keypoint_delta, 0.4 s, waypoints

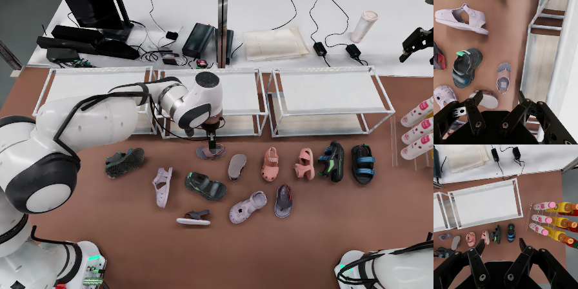R 615 530 558, 0 100 6, 99 0 -12, 86. L -27 859 470, 0 100 0, -12 0 99, 85. Camera 1012, 0 89 46, 100 0 0

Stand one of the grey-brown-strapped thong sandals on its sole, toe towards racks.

L502639500506502500491500499
